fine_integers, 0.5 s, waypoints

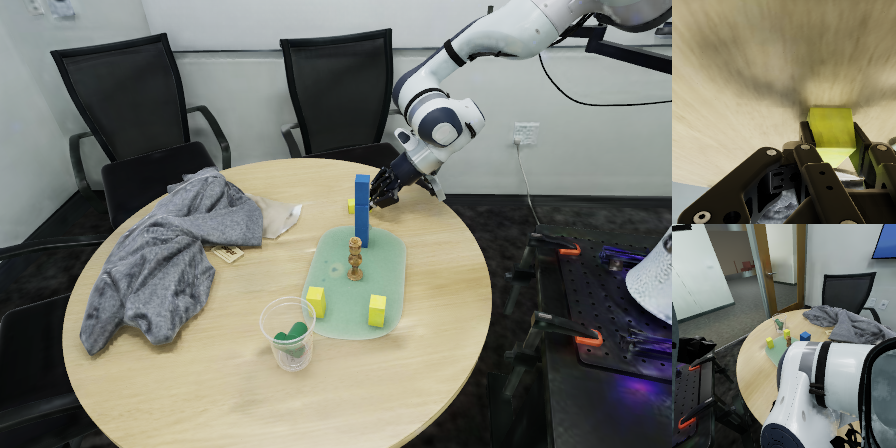R 576 -251 20, 67 23 -71, -33 95 0, 29. Camera 405 574 651, 23 -73 -64, -96 -27 -3
57580,-25057,2022,-3888,23318,1632,2921

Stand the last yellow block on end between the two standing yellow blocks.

57350,-24645,9003,-5396,23635,2067,10
